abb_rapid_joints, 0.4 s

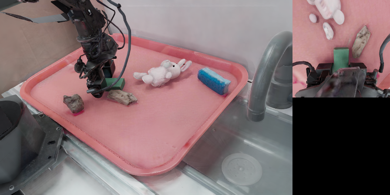R joints 8 0 51 -3 38 71, 209 29 24, 2 0 -100, -87 -50 -2, 28. Camera -14 -363 310, 50 61 -62, 67 -72 -16
MoveAbsJ [8.3,-0.4,51.3,-3.3,37.7,71.1], vmax, fine, tool0;
g_MoveTo 27.8;

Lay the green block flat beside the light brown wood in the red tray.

MoveAbsJ [7.6,-0.5,51.3,-3.3,37.7,70.0], vmax, fine, tool0;
g_MoveTo 44.3;
